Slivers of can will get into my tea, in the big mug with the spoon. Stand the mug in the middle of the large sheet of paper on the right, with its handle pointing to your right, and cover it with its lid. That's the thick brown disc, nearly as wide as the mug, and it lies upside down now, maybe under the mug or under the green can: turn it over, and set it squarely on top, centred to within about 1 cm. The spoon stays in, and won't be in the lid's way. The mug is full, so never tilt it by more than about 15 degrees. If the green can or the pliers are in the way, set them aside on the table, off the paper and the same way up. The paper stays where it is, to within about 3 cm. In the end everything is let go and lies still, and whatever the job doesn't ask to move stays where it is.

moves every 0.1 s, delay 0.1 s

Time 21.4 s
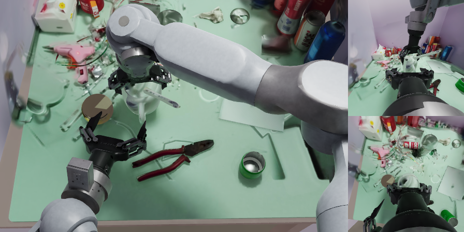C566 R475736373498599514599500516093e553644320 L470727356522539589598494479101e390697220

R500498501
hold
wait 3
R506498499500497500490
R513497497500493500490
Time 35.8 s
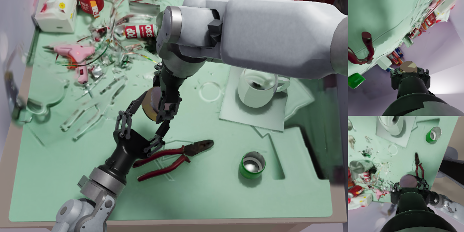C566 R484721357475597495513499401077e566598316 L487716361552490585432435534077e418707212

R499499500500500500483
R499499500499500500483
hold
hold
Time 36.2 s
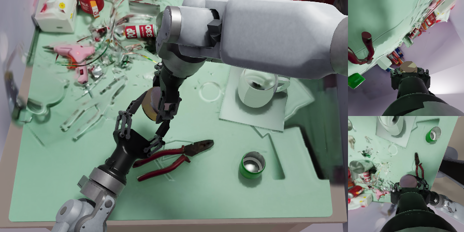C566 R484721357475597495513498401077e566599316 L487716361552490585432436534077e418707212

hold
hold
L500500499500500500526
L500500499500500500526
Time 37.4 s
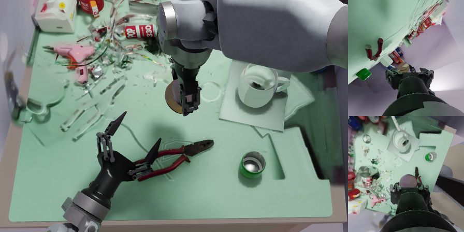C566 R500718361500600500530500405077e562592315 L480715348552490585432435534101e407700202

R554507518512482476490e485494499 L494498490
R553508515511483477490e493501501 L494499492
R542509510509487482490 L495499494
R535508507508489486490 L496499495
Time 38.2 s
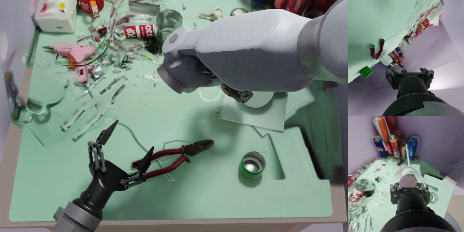C566 R531721372540587531561500421077e552589314 L476714343552490585432435534101e404697198

R502501499
hold
R502500501
R502500501
hold
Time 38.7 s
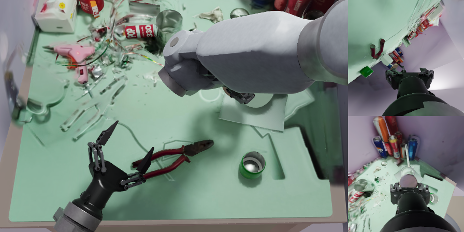C566 R532722372540586532562500421077e553589314 L476714343552490585432435534101e403697198

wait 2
R507501505
R513501510
R520501517
R523502521
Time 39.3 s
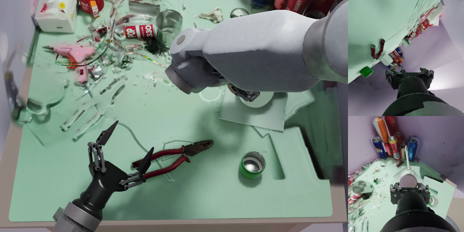C566 R535722374540586532562500422077e554589314 L476714343552490585432435534101e403697198

R523504520
R521505518
R515507513
R512508510
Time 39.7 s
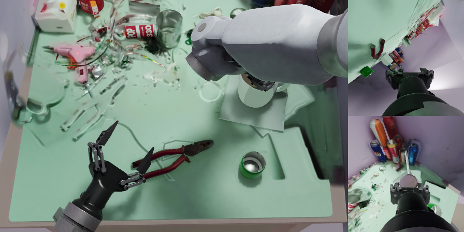C566 R544724381540586532562500422077e558591315 L476714343552490585432435534101e403697198

R506509505
R503509503
R500508502
R500507502e494503502
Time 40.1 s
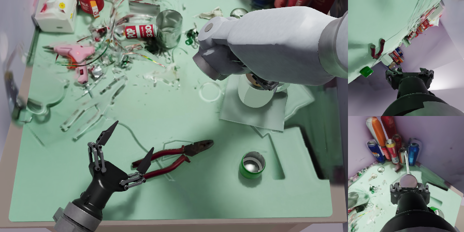C566 R546728383540586532562500421077e558594316 L476714343552490585432435534101e403697198

R500503502e494500501
hold
hold
hold
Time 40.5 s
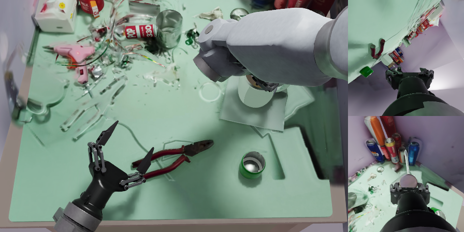C566 R546729383540586532562500421077e557595316 L476714343552490585432435534101e403697198

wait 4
R500500500500500500526
R500499500500500500526
R497493498500500500521
R494487495500500500506
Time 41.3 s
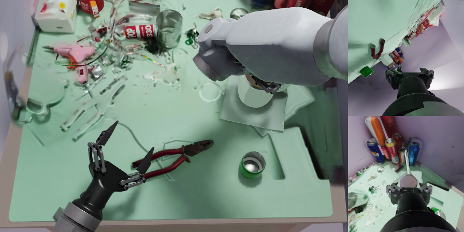C566 R546729383540586532562500421096e557594316 L476714343552490585432435534101e403697198

R490480491
R488476490
R486469489
R486464488
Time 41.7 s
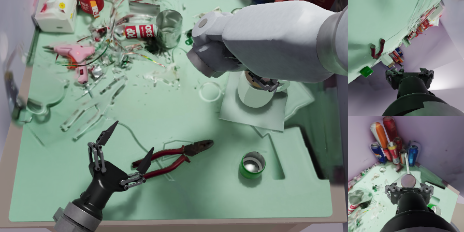C566 R543720381541586532562500421101e556588313 L476714343552490585432435534101e403697198

R487465490
R489469491
R491476492
R492481494
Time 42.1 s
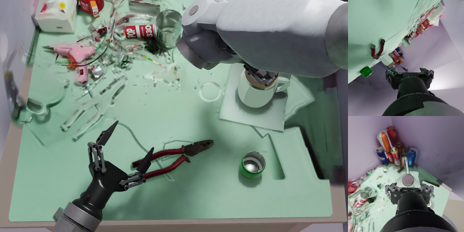C566 R538707377541586532562500421101e556579309 L476714343552490585432435534101e403697198

R496490495e506497497
R498497497e506501500
R500502497
R500502497
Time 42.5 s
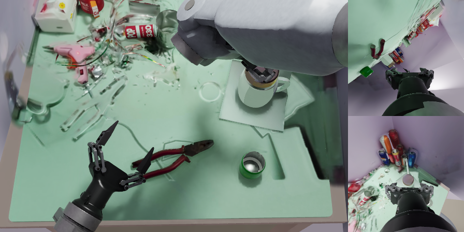C566 R537703377540586532562500422101e557576307 L476714343552490585432435534101e403697198

R500501498
R500501498
hold
hold
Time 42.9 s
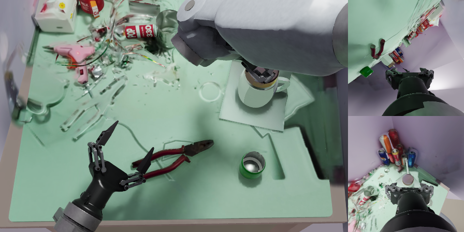C566 R537703376540586532562500421101e557577307 L476714343552490585432435534101e403697198

hold
hold
hold
hold
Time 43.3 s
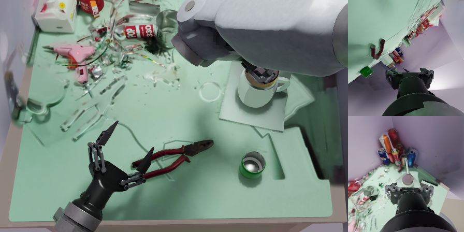C566 R537703376540586532562500421101e557577307 L476714343552490585432435534101e403697198

hold
hold
hold
hold
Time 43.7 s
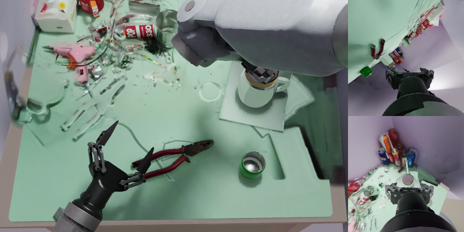C566 R537703376540586532562500421101e557577307 L476714343552490585432435534101e403697198

done
